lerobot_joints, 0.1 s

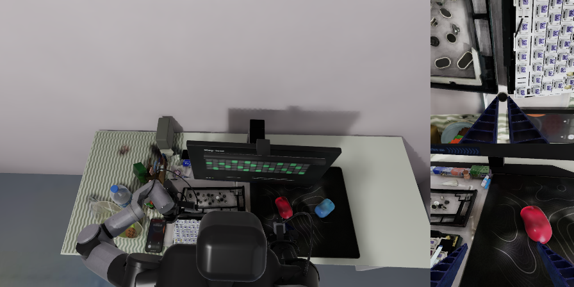R joints 48 -21 13 -143 -6 29 -87, 248 -222 103, 82 11 -56, 14 -99 0, 103. L joints -29 56 -36 -115 59 85 130, 294 209 52, 0 -15 -99, -100 2 0, 15. Camera -29 -7 1339, 48 3 -88, 3 -100 -2
{"right_j1.pos": 47.8, "right_j2.pos": -21.1, "right_j3.pos": 13.5, "right_j4.pos": -143.4, "right_j5.pos": -6.2, "right_j6.pos": 29.4, "right_j7.pos": -86.5, "right_grip.pos": 100, "left_j1.pos": -28.8, "left_j2.pos": 55.9, "left_j3.pos": -36.3, "left_j4.pos": -115.4, "left_j5.pos": 58.5, "left_j6.pos": 85.3, "left_j7.pos": 130.2, "left_grip.pos": 14}

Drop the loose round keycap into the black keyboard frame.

{"right_j1.pos": 47.8, "right_j2.pos": -21.1, "right_j3.pos": 13.5, "right_j4.pos": -143.4, "right_j5.pos": -6.2, "right_j6.pos": 29.4, "right_j7.pos": -86.5, "right_grip.pos": 100, "left_j1.pos": -32.4, "left_j2.pos": 48.7, "left_j3.pos": -36.5, "left_j4.pos": -110.4, "left_j5.pos": 57.3, "left_j6.pos": 84.4, "left_j7.pos": 125.2, "left_grip.pos": 0}
